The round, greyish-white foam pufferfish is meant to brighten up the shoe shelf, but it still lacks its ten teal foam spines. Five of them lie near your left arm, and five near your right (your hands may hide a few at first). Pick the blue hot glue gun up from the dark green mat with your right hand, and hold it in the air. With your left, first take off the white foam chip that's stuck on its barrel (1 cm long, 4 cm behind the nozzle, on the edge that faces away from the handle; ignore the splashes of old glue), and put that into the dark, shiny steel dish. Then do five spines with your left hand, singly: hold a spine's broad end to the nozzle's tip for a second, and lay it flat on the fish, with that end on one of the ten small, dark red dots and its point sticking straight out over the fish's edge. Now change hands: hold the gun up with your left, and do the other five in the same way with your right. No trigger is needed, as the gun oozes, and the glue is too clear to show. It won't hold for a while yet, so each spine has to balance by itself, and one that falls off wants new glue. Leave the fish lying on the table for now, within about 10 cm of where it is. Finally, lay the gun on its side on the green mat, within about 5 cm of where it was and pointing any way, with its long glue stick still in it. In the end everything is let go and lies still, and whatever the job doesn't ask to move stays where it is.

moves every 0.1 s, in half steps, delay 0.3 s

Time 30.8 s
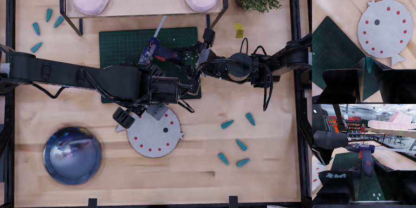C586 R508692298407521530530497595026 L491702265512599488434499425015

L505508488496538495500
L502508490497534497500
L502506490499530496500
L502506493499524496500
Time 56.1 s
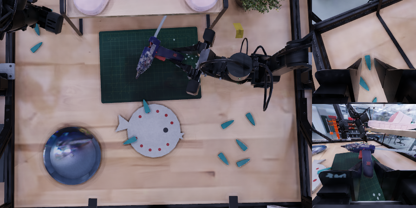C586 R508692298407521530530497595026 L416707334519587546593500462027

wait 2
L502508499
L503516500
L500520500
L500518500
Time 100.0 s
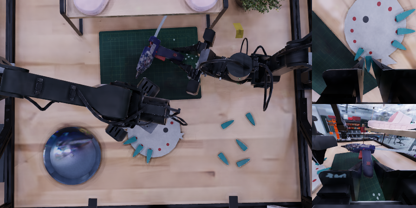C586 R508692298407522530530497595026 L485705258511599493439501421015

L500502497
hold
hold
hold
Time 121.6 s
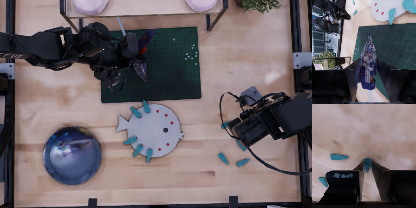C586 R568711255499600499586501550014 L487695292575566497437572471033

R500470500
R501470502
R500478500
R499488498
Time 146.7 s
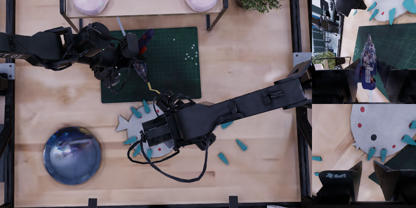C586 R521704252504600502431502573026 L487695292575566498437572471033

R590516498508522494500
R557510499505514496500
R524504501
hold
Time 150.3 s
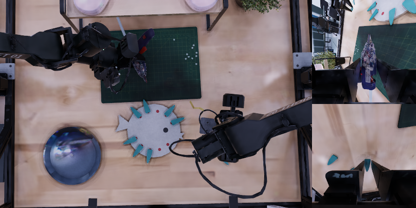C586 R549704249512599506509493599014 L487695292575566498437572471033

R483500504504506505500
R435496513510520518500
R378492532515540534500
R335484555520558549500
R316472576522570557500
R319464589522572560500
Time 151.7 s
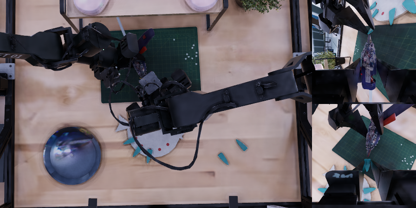C586 R493696276467585542580501560014 L487695292575566498437572471033

hold
R498500504
R498498507
R496496508
R496496508
R498496507
R498496507
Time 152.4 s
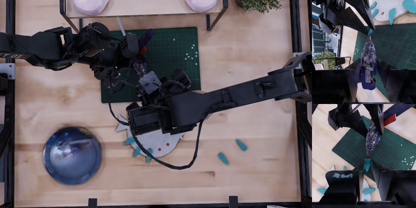C586 R493696276467585542580501561014 L487695292575566498437572471033

hold
hold
hold
hold
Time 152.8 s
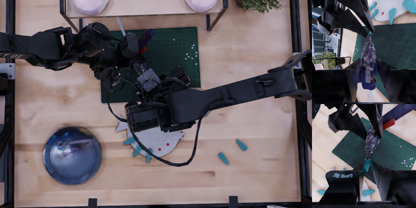C586 R492695277467585542580501561014 L487695292575566498437572471033

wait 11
R500502497500496497500
R502502496502490493500
R500504497504484489500
R500506494505480488500
R502506493506476485500
R502508493506472482500
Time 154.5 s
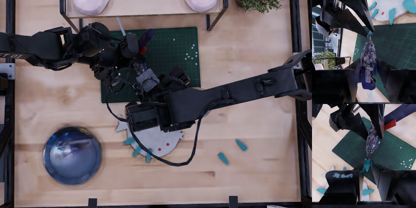C586 R492695277468585541577498564014 L487695292575566498437572471033

R504510489508468478500
R503510487508464478500
R504510489509460477500
R503510487508456475500
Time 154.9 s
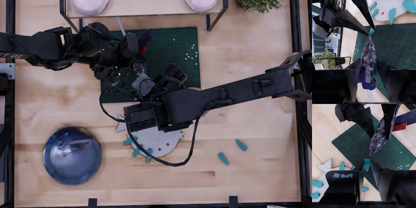C586 R493696276470587539566490574014 L487695292575566498437572471033

R504512486508454475500
R504510486508452475500
R505512488508450472500
R505510488507450474500
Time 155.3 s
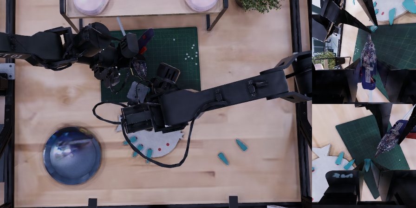C586 R493698274475590535537476590014 L487695292575566498437572471033

R506512485507448474500
R507512484507446474500
R506510485505446475500
R507510486502446475500
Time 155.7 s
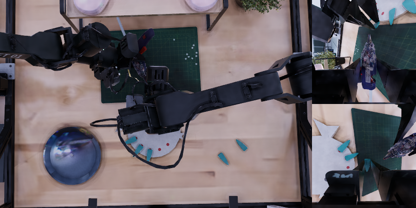C586 R494700271480593530500469595014 L487695292575566498437572471033

R508510485502446475500
R506508485502446477500
R507508486502446477500
R507508486499448480500
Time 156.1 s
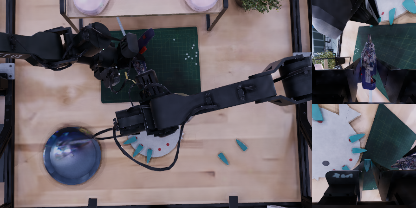C586 R495702268486596525460471587014 L487695292575566498437572471033

R508508488500450482500
R507510486499454483500
R505508488499456483500
R505506488498458486500
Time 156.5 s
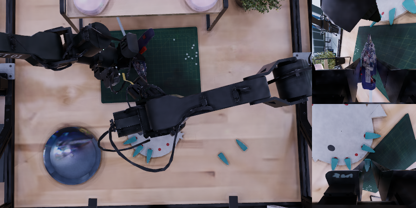C586 R497703266492598521428480566014 L487695292575566498437572471033

R507506489497462487500
R506506492498466488500
R506506492497470490500
R505504493498476491500
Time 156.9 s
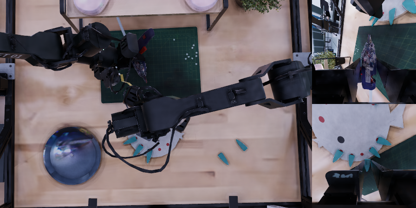C586 R498704264497598517410490542014 L487695292575566498437572471033

R503502495499480493500
R505504496499486496500
R502504496497492497500
R502502499
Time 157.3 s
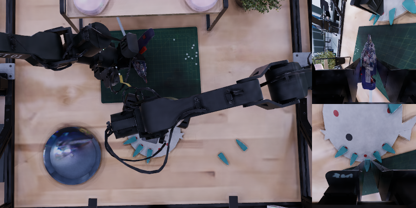C586 R499704262500599514403497524014 L487695292575566498437572471033

hold
hold
hold
hold
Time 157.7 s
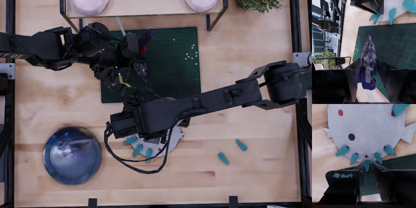C586 R499705262502599514402499520014 L487695292575566498437572471033

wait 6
R500508500
R499516498
R497520500
R500518500
R500512500
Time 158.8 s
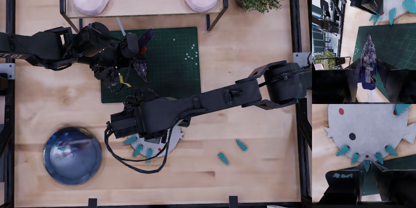C586 R499706262502599514402499519014 L487695292575566498437572471033

R500506500502500499514
R500502500502500499507
hold
hold
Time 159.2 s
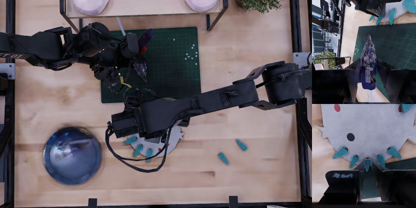C586 R499708262502599514402499519016 L487695292575566498437572471033

hold
hold
hold
R500490500
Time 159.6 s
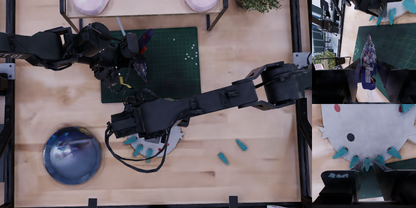C586 R499709262503599514402500519022 L487695292575566498437572471033

R500480500
R500472500498500501505
R501470502500502500505
R500472500
R498484501
R501496502
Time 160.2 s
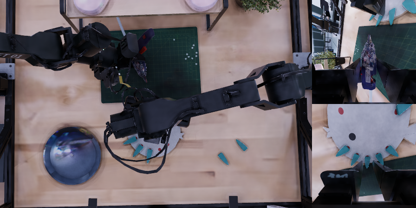C586 R499706262503599514402500519023 L487695292575566498437572471033

hold
hold
hold
hold
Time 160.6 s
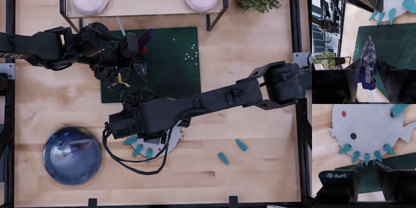C586 R499702262503599514402500519026 L487695292575566498437572471033

hold
R503500495498498501500
R511498483498492501500
R523498465497484500500
R538498449497476500500
R555500438496470498500
R568502432496464498500
R581504432496460498500
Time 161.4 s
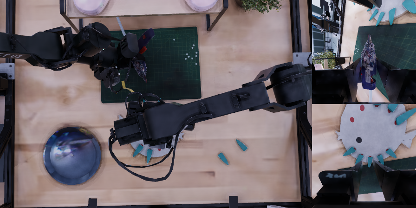C586 R503702257501599513401500513026 L487695292575566498437572471033

R592502433494458500500
R602508438493456498500
R607510447495454497500
R613514457495454497500
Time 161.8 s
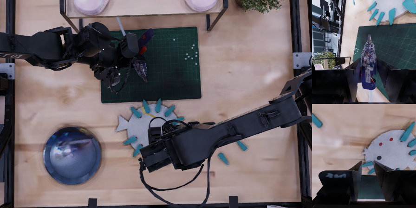C586 R517702244499599510401501487026 L487695292575566498437572471033

R611516470496456498500
R608518480496458498500
R599518490496462498500
R584518497496468498500
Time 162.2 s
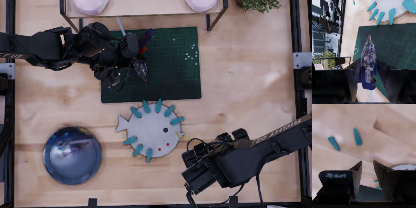C586 R539703234499600505410501457026 L487695292575566498437572471033

R568516500496474498500
R551512502496480498500
R531506503499488498500
R511502501
